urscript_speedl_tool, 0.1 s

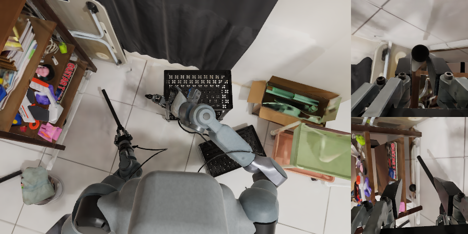R -113 1067 323, -72 56 40, 56 82 -14, 44. L -292 1304 235, -32 57 76, -89 10 -45, 17. Camera 1445, 0 98 22, 100 0 0

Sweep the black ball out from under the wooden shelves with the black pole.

speedl(in_tool([0.000, 0.000, 0.000, 0.00, 0.00, 0.00]), a=5) # right
rq_move(141) # right
speedl(in_tool([-0.056, -0.118, -0.063, 0.40, 0.14, 0.07]), a=5) # left
rq_move(255) # left
